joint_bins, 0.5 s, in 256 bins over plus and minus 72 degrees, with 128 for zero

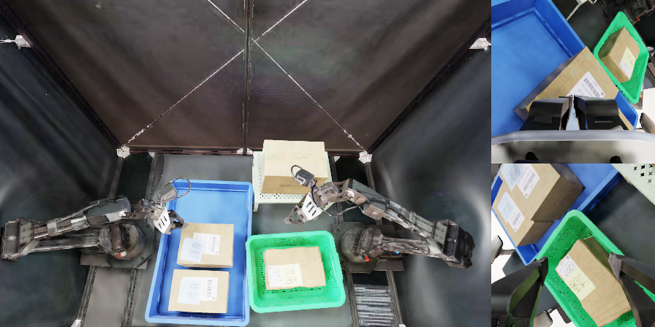R joints -27 -31 24 26 65 16, 57 -157 295, -13 62 -78, 63 -55 -54, 64. L joints 21 -47 50 -20 45 -21, 38 207 220, -2 -72 -70, -64 -52 56, 0. Camera -166 8 1139, 44 -1 -90, 1 -100 2

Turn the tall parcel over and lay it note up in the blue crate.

67 117 131 155 170 127 255 148 151 116 96 128 116 0
